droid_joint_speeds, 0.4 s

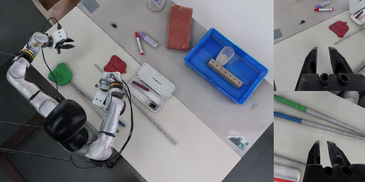R joints -108 5 138 54 42 -71 56, 201 49 55, -31 -6 -95, -30 95 3, 16. L joints -6 104 -25 17 -78 4 -51, 289 321 156, 63 -43 -65, -56 -83 0, 22. Camera 65 -269 1431, 19 16 -97, 65 -76 1

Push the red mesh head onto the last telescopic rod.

[0.03, -0.14, 0.00, -0.10, 0.22, 0.27, 0.13, 0.82, 0.00, 0.00, 0.00, 0.00, 0.00, 0.00, 0.00, 0.71]
